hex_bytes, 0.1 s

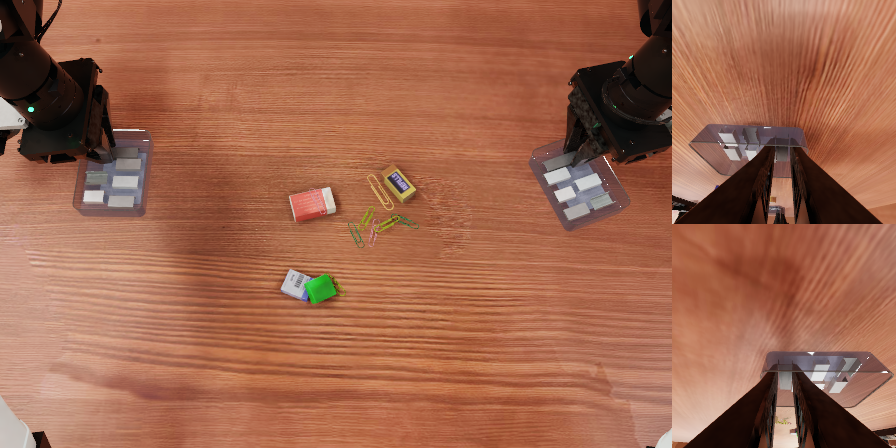R 270 685 367, -22 97 -6, 35 2 -94, 17. L -243 685 369, 22 97 -1, -1 1 100, 19. Camera 701, 1 92 38, 100 -1 0

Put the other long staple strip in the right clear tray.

7F87EF7AF82A8127F2B5E7ED8077AD7CB807806B5D
